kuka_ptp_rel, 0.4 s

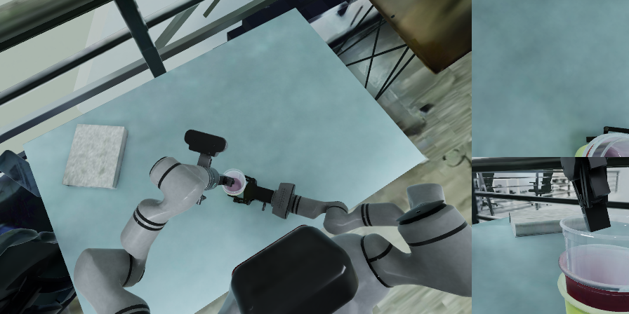R joints -7 98 -157 -85 -124 26 145, 281 -55 29, 72 60 -34, 64 -77 1, 56. L joints -66 -109 108 87 122 97 -201, 312 -28 130, 6 -28 -96, -76 -64 14, 4. Camera 167 14 855, 24 -14 -96, -52 -86 0

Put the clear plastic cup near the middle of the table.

R: GRIP(52.6)
L: PTP_REL {A1 -1.49, A2 0.84, A3 -1.55, A4 0.58, A5 -1.26, A6 1.74, A7 -0.81}
L: GRIP(2.1)
